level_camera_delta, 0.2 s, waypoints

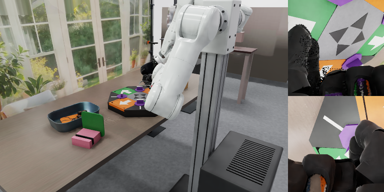R 24 455 1337, 9 99 -5, 99 -9 -7, 0, tips 6 -150 186, 8 -140 173, 0 -131 118, 8 -123 102, 20 -127 101. L 61 468 1140, -1 100 0, -37 -1 93, 0, tips -13 156 183, -5 147 170, -19 132 96, -3 134 89, 8 132 78. Camera 550, 0 38 92, 100 0 0

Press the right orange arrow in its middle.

R524505488503505504500t499500500i500500500r500500500l500500500 L513510500500501499500t500500500m500500500
